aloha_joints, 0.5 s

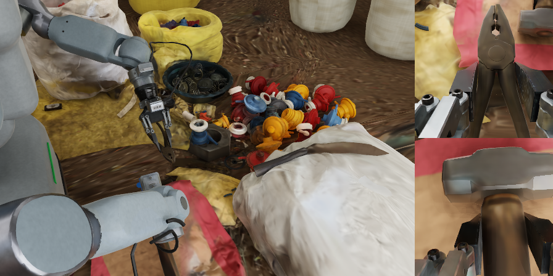R joints -56 37 -29 87 4 -5 -32, 241 -159 44, 6 54 -84, 99 -11 0, 34. L joints 51 -55 12 -88 2 10 54, 341 7 153, 0 -71 -71, -100 0 0, 32. Camera 116 -747 836, 33 69 -64, 90 -44 -1
[0.895, -0.956, 0.217, -1.528, 0.039, 0.180, 0.948, 0.32, -0.984, 0.650, -0.502, 1.516, 0.065, -0.083, -0.560, 0.34]

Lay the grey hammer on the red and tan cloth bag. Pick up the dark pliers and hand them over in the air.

[0.895, -0.957, 0.218, -1.527, 0.040, 0.179, 0.949, 0.00, -0.986, 0.651, -0.506, 1.512, 0.064, -0.082, -0.557, 0.55]
